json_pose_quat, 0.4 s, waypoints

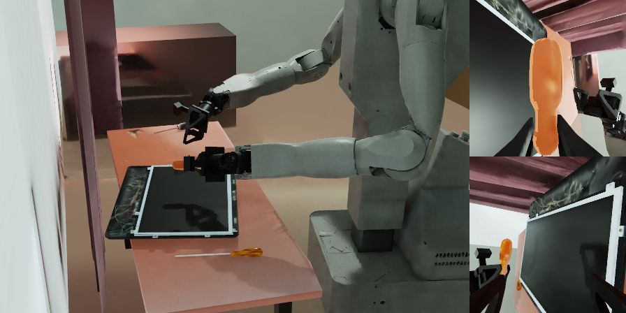R 647 -92 139, 50 81 -32, 10 -42 -90, 74. L 611 172 140, 55 -75 -35, -2 -43 90, 20. Base. Camera 607 1826 877, -6 -92 -39, -100 6 0
{"right": {"position": [0.647, -0.092, 0.139], "rotation": [0.528, -0.807, 0.098, -0.245], "gripper": 0.074}, "left": {"position": [0.611, 0.172, 0.140], "rotation": [0.512, 0.809, 0.148, 0.249], "gripper": 0.020}, "base": [0.000, 0.000, 0.000]}

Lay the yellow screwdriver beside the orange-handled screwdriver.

{"right": {"position": [0.639, -0.244, 0.124], "rotation": [0.385, -0.881, -0.022, -0.273], "gripper": 0.075}, "left": {"position": [0.608, 0.296, 0.112], "rotation": [0.348, 0.889, 0.090, 0.284], "gripper": 0.000}}
